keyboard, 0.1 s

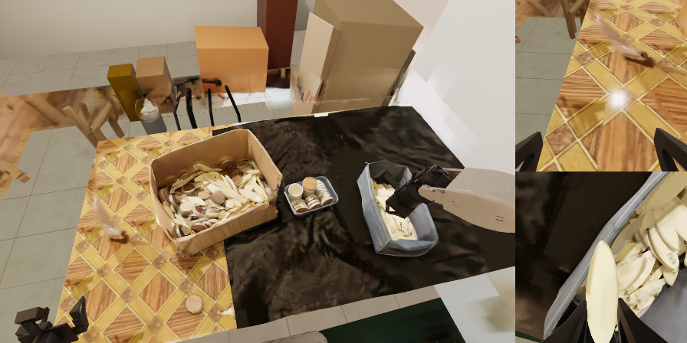R 427 722 367, -3 99 17, 78 -8 62, 24. L -515 774 95, -25 47 85, 96 1 27, 89. Base. Head -11 55. Camera 887, 1 82 57, 100 -1 0

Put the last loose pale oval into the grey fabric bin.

R> d15 w4 k1 e4 x24
